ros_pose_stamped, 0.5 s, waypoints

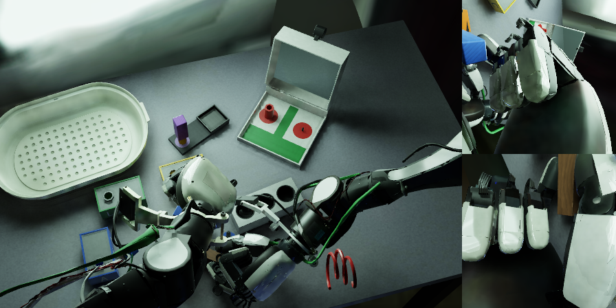R 316 67 23, 39 41 -82, 72 -69 0, 17, tips 42 94 67, 45 51 72, 24 75 5, 38 73 -10, 51 70 -25. L 356 108 155, -1 2 -100, 72 -70 -2, 21, tips 35 -92 74, 37 -45 76, 22 -73 12, 37 -72 -1, 51 -71 -14. Camera -18 164 1008, 46 -17 -87, -35 -94 0
right_pose: {position: {x: 0.3165, y: 0.0667, z: 0.0230}, orientation: {x: -0.878, y: -0.374, z: -0.274, w: 0.116}}
right_gripper: {position: 0.0167}
right_thumb: {thumb_x: 0.0419, thumb_y: 0.0939, thumb_z: 0.0668}
right_index: {index_x: 0.0449, index_y: 0.0513, index_z: 0.0715}
right_middle: {middle_x: 0.0241, middle_y: 0.0750, middle_z: 0.0049}
right_ring: {ring_x: 0.0380, ring_y: 0.0727, ring_z: -0.0099}
right_little: {little_x: 0.0508, little_y: 0.0695, little_z: -0.0254}
left_pose: {position: {x: 0.3559, y: 0.1081, z: 0.1553}, orientation: {x: -0.922, y: -0.388, z: -0.001, w: 0.011}}
left_gripper: {position: 0.0209}
left_thumb: {thumb_x: 0.0350, thumb_y: -0.0919, thumb_z: 0.0737}
left_index: {index_x: 0.0372, index_y: -0.0450, index_z: 0.0763}
left_middle: {middle_x: 0.0220, middle_y: -0.0728, middle_z: 0.0122}
left_ring: {ring_x: 0.0370, ring_y: -0.0720, ring_z: -0.0006}
left_little: {little_x: 0.0514, little_y: -0.0706, little_z: -0.0138}

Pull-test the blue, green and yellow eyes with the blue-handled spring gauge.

right_pose: {position: {x: 0.3151, y: 0.0649, z: 0.0200}, orientation: {x: -0.883, y: -0.373, z: -0.264, w: 0.107}}
right_gripper: {position: 0.0000}
right_thumb: {thumb_x: 0.0420, thumb_y: 0.0941, thumb_z: 0.0668}
right_ring: {ring_x: 0.0381, ring_y: 0.0727, ring_z: -0.0098}
left_pose: {position: {x: 0.3557, y: 0.1084, z: 0.1702}, orientation: {x: -0.920, y: -0.391, z: 0.000, w: 0.007}}
left_gripper: {position: 0.0023}
left_thumb: {thumb_x: 0.0350, thumb_y: -0.0921, thumb_z: 0.0737}
left_index: {index_x: 0.0372, index_y: -0.0448, index_z: 0.0763}
